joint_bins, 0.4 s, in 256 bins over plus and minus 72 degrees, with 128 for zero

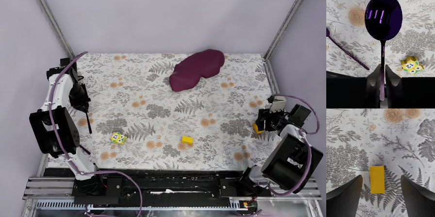R joints -38 78 34 -8 -33 -36, 290 -431 74, 75 12 -65, 17 -98 2, 57. L joints 12 100 84 -65 -1 -8, 313 380 137, 15 6 -99, 35 -94 0, 5. Camera -175 25 969, 51 1 -86, 0 -100 -1

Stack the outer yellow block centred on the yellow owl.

128 128 128 127 128 128 169 128 128 128 128 128 128 0
